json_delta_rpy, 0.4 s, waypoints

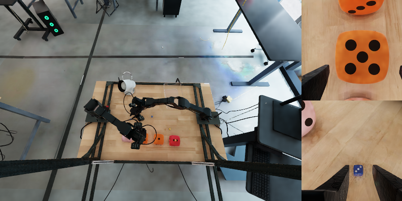R -11 190 46, -43 63 -64, 82 57 0, 27. L -192 98 117, -2 -34 -94, -100 5 0, 79. Camera -319 29 1056, 42 -1 -91, 2 -100 1

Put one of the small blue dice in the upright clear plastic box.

{"right": {"position": {"x": -7.3, "y": 8.1, "z": -29.6}, "rotation": {"roll": 0.3, "pitch": -0.2, "yaw": 0.0}, "grip": 0.31}, "left": {"position": {"x": 0.3, "y": 0.8, "z": 1.2}, "rotation": {"roll": 0.0, "pitch": 0.0, "yaw": 0.2}}}
